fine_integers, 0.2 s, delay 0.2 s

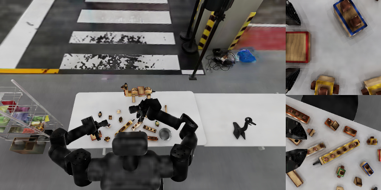R 424 -47 231, -7 26 -96, 96 30 0, 21. L 370 341 7, 0 0 -100, -92 -39 0, 87. Camera -94 -38 1429, 53 -4 -85, -4 -100 2
42412,-4675,23120,-17299,-23469,-2428,2070,36981,34113,728,26174,-17347,31,8712

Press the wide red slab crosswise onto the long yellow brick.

42400,-4653,23139,-17306,-23478,-2421,2118,36954,33975,796,26199,-17439,-27,4848
